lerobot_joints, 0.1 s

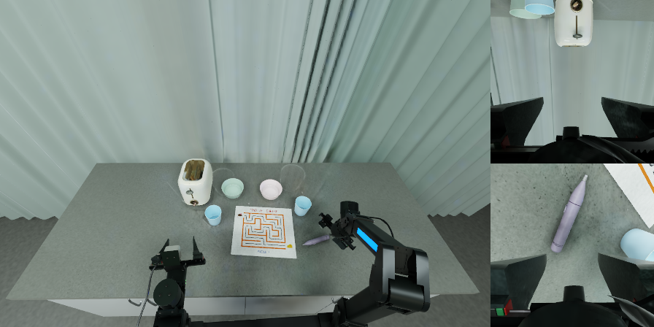R joints -16 89 48 -29 -7 40, 311 -318 116, 32 3 -95, 76 58 28, 59. L joints 1 2 1 0 -2 -1, 245 264 263, 100 5 -6, -5 100 0, 83. Camera -57 64 959, 69 -4 -73, -6 -100 0
{"right_j1.pos": -15.6, "right_j2.pos": 89.3, "right_j3.pos": 48.1, "right_j4.pos": -29.2, "right_j5.pos": -7.2, "right_j6.pos": 39.9, "right_grip.pos": 71, "left_j1.pos": 0.6, "left_j2.pos": 2.5, "left_j3.pos": 1.4, "left_j4.pos": 0.0, "left_j5.pos": -2.1, "left_j6.pos": -0.6, "left_grip.pos": 100}

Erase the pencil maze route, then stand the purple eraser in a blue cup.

{"right_j1.pos": -20.5, "right_j2.pos": 110.1, "right_j3.pos": 67.4, "right_j4.pos": -47.1, "right_j5.pos": -13.8, "right_j6.pos": 46.8, "right_grip.pos": 61, "left_j1.pos": 0.6, "left_j2.pos": 2.5, "left_j3.pos": 1.4, "left_j4.pos": 0.0, "left_j5.pos": -2.1, "left_j6.pos": -0.6, "left_grip.pos": 100}
